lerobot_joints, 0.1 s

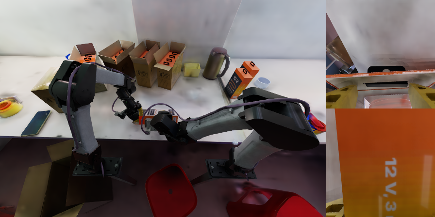R joints 70 99 42 12 40 -47, 232 19 67, 80 29 -53, 55 1 83, 49. L joints -15 116 74 -71 37 -107, 246 141 46, -45 -50 -74, 85 2 -53, 53. Camera -105 5 579, 62 1 -78, 2 -100 0
{"right_j1.pos": 70.4, "right_j2.pos": 98.7, "right_j3.pos": 42.2, "right_j4.pos": 12.1, "right_j5.pos": 40.4, "right_j6.pos": -47.0, "right_grip.pos": 52, "left_j1.pos": -14.9, "left_j2.pos": 115.9, "left_j3.pos": 74.3, "left_j4.pos": -70.6, "left_j5.pos": 37.1, "left_j6.pos": -107.0, "left_grip.pos": 56}

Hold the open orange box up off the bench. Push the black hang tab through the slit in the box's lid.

{"right_j1.pos": 70.4, "right_j2.pos": 98.7, "right_j3.pos": 42.2, "right_j4.pos": 12.1, "right_j5.pos": 40.4, "right_j6.pos": -47.0, "right_grip.pos": 4, "left_j1.pos": -13.6, "left_j2.pos": 116.8, "left_j3.pos": 75.9, "left_j4.pos": -72.3, "left_j5.pos": 37.2, "left_j6.pos": -105.8, "left_grip.pos": 55}
